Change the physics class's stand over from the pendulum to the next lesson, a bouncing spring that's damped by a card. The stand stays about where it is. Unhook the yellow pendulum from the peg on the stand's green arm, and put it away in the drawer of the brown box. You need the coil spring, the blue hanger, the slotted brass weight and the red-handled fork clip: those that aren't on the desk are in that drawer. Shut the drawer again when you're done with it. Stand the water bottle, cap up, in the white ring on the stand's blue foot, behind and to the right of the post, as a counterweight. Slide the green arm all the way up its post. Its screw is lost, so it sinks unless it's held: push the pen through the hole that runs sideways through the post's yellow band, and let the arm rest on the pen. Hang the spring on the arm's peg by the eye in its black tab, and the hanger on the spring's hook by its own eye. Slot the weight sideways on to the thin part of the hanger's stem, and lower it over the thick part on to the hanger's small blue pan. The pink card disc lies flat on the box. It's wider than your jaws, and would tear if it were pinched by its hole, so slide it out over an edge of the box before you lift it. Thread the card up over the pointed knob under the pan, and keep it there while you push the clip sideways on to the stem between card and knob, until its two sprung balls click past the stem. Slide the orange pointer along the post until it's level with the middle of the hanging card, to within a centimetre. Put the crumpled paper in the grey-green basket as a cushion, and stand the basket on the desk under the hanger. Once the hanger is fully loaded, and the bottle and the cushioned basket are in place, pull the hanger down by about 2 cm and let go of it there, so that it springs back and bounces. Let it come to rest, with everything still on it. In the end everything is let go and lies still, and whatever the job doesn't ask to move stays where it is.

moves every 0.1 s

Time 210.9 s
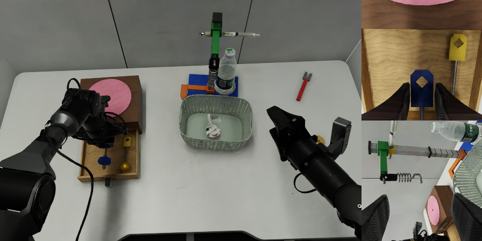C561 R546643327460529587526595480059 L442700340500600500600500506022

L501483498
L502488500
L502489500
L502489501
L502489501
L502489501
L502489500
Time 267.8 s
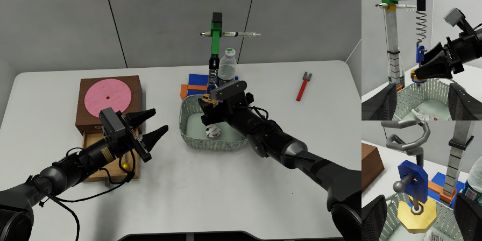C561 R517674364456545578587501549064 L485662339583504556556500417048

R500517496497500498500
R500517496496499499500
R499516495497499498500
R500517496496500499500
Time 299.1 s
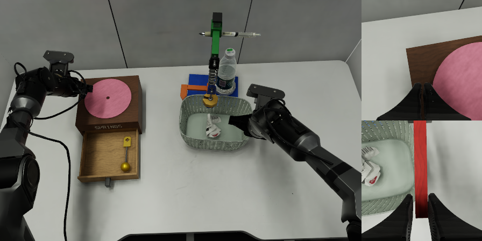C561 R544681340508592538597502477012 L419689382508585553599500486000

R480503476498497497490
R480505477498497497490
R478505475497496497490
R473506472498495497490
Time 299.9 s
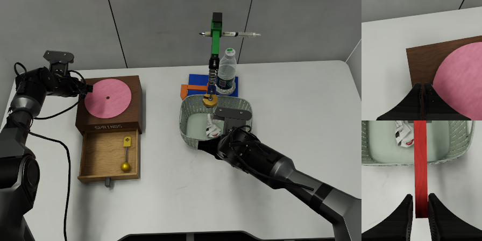C561 R524681326502592539599503489012 L419689382508585553599500486000

R480508480498496497490
R480510481498496496490
R476512481498495496490
R470513479499494496490
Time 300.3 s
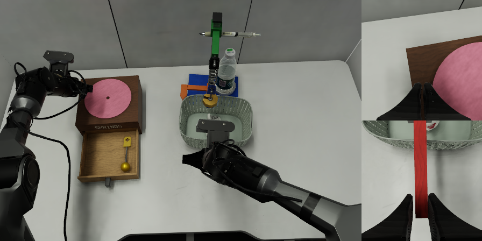C561 R514682319499592540600503496012 L419689382508585553599500486000

R478511484499496496490
R478513485499496496490
R475515485499495496490
R469518482499494496490
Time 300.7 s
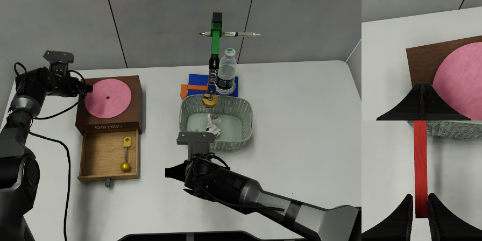C561 R504684314496592540600503503012 L419689382508585553599500486000

R478516486499495496490
R478520489499495496490
R476524491500494496490
R470528490500493496490
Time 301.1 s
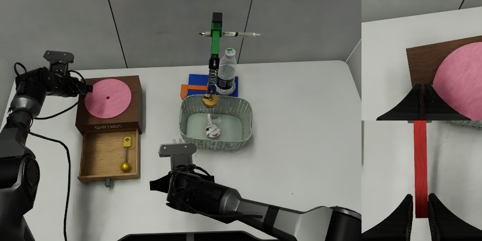C561 R495689309495592539599502510012 L419689382508585553599500486000

R477523493500494497490
R479527497500494498490
R479532501501494498490
R476538503501493498490
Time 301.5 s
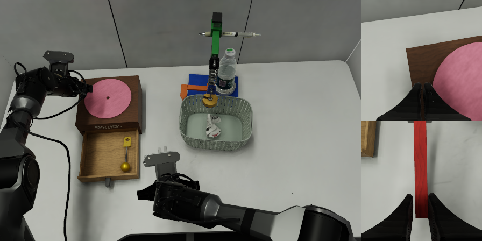C561 R486696308492592539598501517012 L419689382508585553599500486000

R482532502501494497490
R488530502500496498490
R492528502500497498490
R494528502500497498490
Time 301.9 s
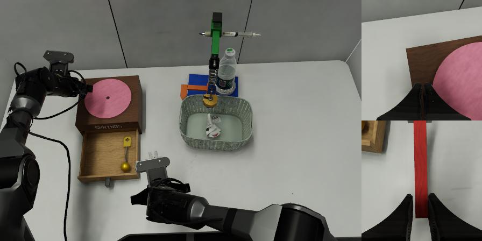C561 R481704308490592539597501523012 L419689382508585553599500486000

R496526501500498498490
R497522501
R499517500
R502516500
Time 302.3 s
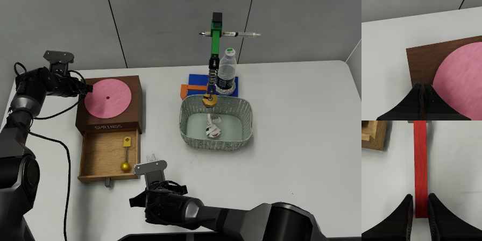C561 R480709308489591539597502524012 L419689382508585553599500486000

R502515501
R503517501
R504518500500499497490
R505518500500500497490
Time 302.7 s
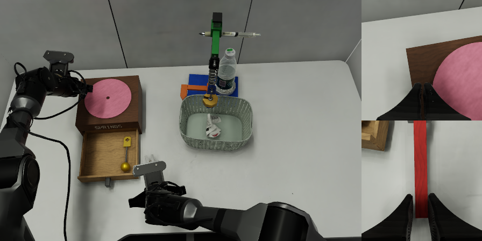C561 R479711309488591539597503524012 L419689382508585553599500486000

R506517499500500496490
R507515499499500496490
R507513499499500496490
R507512499499500496490
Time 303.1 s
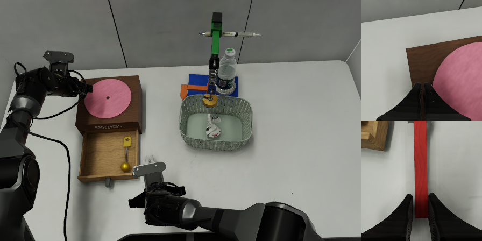C561 R478712309488591540597502524012 L419689382508585553599500486000

R507511499499500496490
R508511499499500496490
R507511499499500496490
R507511499499500496490
R507511499499500496490
R507511499499500496490
R507510499499500496490
R507508499500500497490
R506505499
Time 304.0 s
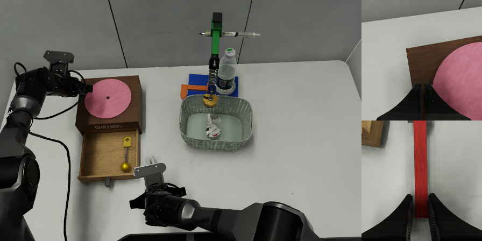C561 R479714308489591539597501525012 L419689382508585553599500486000

R505504499
R503503500
R503503500
R503503500
R503503499
R503503499
R503503500
R503503499
R503503499
R503503499
R503503499
R503503499
R502502500
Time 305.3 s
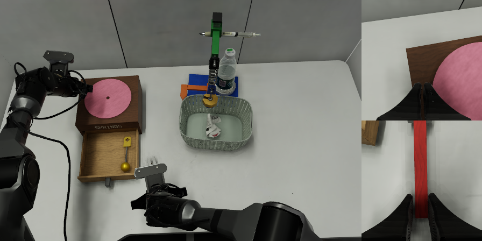C561 R480715308490591539597500525012 L419689382508585553599500486000

R502502500
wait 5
R500504500
R500506500
R500506500
R499506500
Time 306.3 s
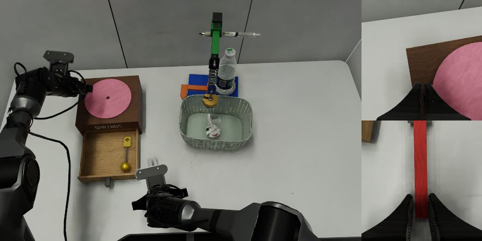C561 R480717308491591539597499525012 L419689382508585553599500486000

R499506500
R499507500
R499507500
R500505500
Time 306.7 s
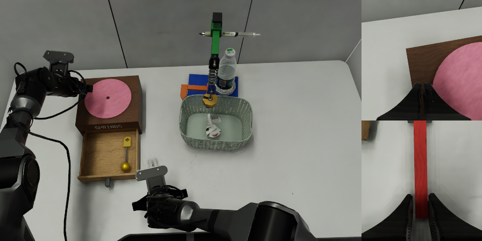C561 R480718309491591540597499525012 L419689382508585553599500486000

R500502500
R500503500
R501503499
R500502499499500500521
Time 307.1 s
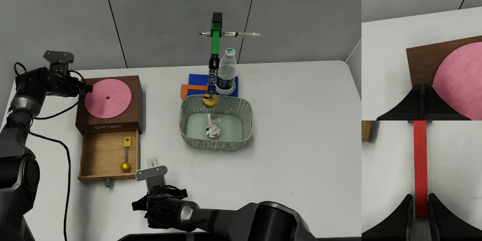C561 R480718309490591540597499525014 L419689382508585553599500486000

R501502499499500500521
R501503499499500499515
R501503499
R501502500
R501503500
R501502500
R501502500
R501503500
R501503500
R501502500
R501502500
R501502500
R501502500
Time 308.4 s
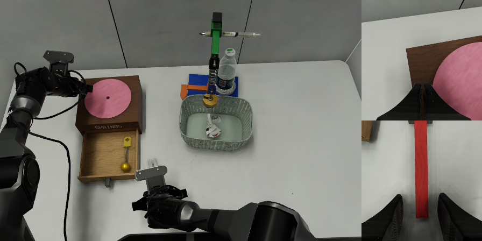C561 R480718309490591540597500525031 L419689382508585553599500486000

R501503500
R501502500
R501502500
R501502500
R501502500
R501487500 L500508500
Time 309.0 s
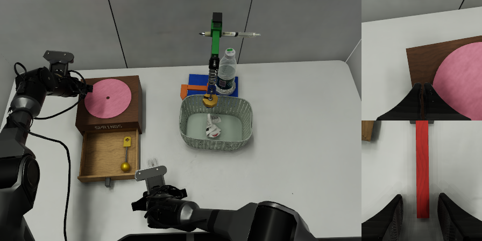C561 R480718308490591539597500525031 L419689382508585553599500486000

R501472499 L499517501501500501500
R501474500 L499517501
R496471503501494503500 L500519500
R492473505501486505500 L500520500
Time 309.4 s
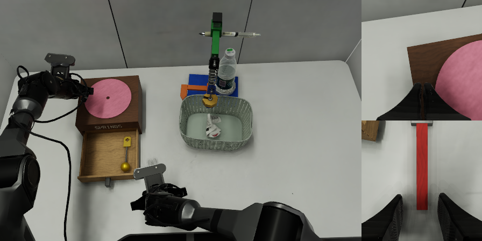C561 R480714308490592538596499528031 L419692383507584554599501486000

R489478506502480506500 L500518500
R488484507503477506500 L500518500
R488488508504476507500 L500514499
R488489509506476508500 L500510499
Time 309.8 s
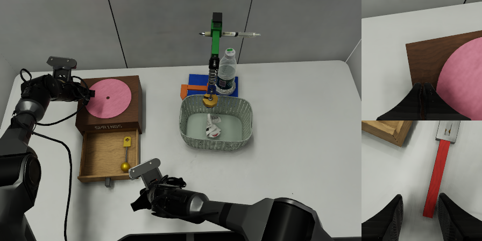C561 R476711309477591534586503551031 L419695383507584554599501486000

R488486511508477509500 L509508497
R488484512510477509500 L518508496
R489481514512478509500 L525507495
R489480515514479509500 L529504495
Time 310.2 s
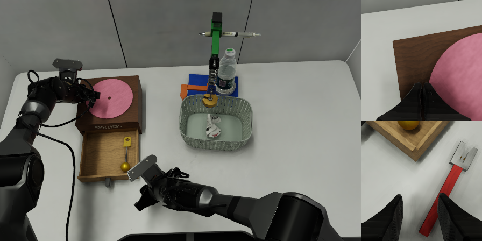C561 R473710313462586534570503571031 L423697382507584553599501486000

R490479516515480509500 L529502495
R490478517516480509500 L529502494
R490477518519481508500 L529502494
R490476519520483508500 L529502493
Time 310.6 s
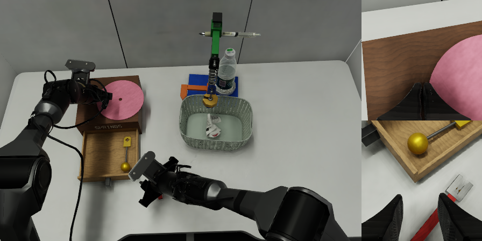C561 R471707318448577537553495584031 L432697381507584553599501486000

R491476520519483507500 L526502494
R493480514513488505500 L517502495
R496485508508493503500 L509502497
R498489502504497502500 L504502498
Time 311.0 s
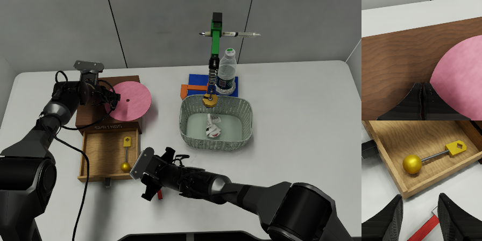C561 R469703322441571539544487589031 L437697380507584553599501486000

R498490501503498502500 L503502498
R498490500502498502500 L503502498
R498490500502499503500 L503502498
R498490500502499503500 L503502498
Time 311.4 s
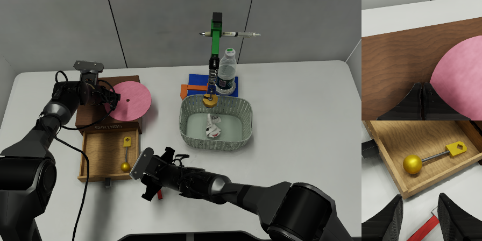C561 R469703322441570539543486589031 L437697380507584553599501486000

R498491500502499503500 L503502498
R499491501 L503502498
R499491501 L503502498
R499491501 L502501498
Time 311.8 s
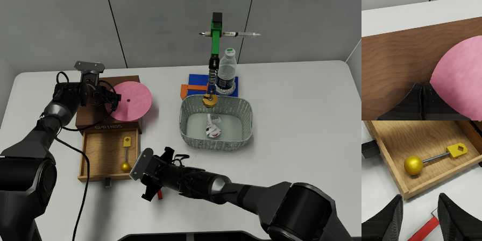C561 R469703322440570539542485590031 L437697380506584554599501486000

R499491501 L501501499
R499491501
R499491501
R499491501
